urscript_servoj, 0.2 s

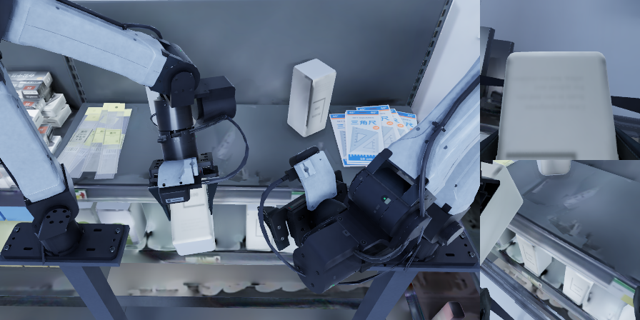R joints 122 74 29 -41 64 82, 34 -82 110, 74 51 -44, 59 -81 4, 98. L joints -62 88 52 -62 29 111, 28 83 83, -49 -13 -86, -17 98 -5, 67. Camera -353 -9 581, 71 1 -70, 2 -100 0
servoj([2.1366, 1.2841, 0.5123, -0.7156, 1.1131, 1.4285]) # right
rq_move(1) # right
servoj([-1.0812, 1.5294, 0.9103, -1.0825, 0.5103, 1.9386]) # left
rq_move(80) # left

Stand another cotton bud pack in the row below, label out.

servoj([1.9695, 1.0677, 0.4031, -0.4797, 0.9980, 0.9760]) # right
rq_move(0) # right
servoj([-1.2610, 1.5558, 0.6928, -0.7406, 0.3827, 1.8580]) # left
rq_move(132) # left
